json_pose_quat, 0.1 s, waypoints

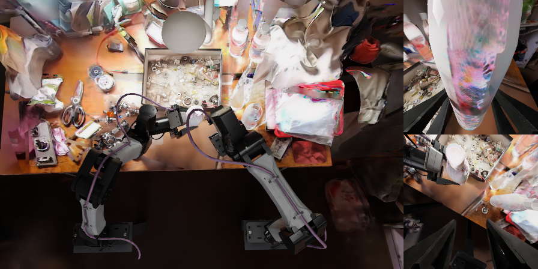R 309 -128 254, 35 16 -92, 52 -85 5, 51. L 405 -23 110, 26 -93 -27, -96 -25 -8, 61. Camera 83 -57 1254, 22 0 -97, -2 -100 0
{"right": {"position": [0.309, -0.128, 0.254], "rotation": [0.029, -0.943, -0.268, -0.194], "gripper": 0.051}, "left": {"position": [0.405, -0.023, 0.110], "rotation": [0.344, 0.615, -0.506, 0.496], "gripper": 0.061}}

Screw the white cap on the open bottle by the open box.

{"right": {"position": [0.344, -0.144, 0.233], "rotation": [-0.002, -0.936, -0.213, -0.281], "gripper": 0.052}, "left": {"position": [0.380, 0.001, 0.147], "rotation": [0.392, 0.550, -0.524, 0.519], "gripper": 0.021}}
